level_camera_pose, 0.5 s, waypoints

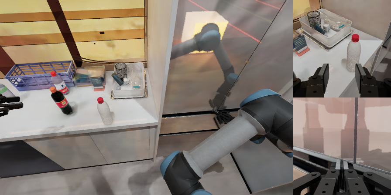R 482 817 590, -73 -4 68, 68 -1 73, 1. L -489 411 338, 61 52 60, 71 0 -71, 35. Camera 1094, 0 75 66, 100 0 0
R620704397427496568568499573001 L378603335561552560571500429035

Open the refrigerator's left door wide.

R620704391427496568568499573000 L378603335560553560571500429035
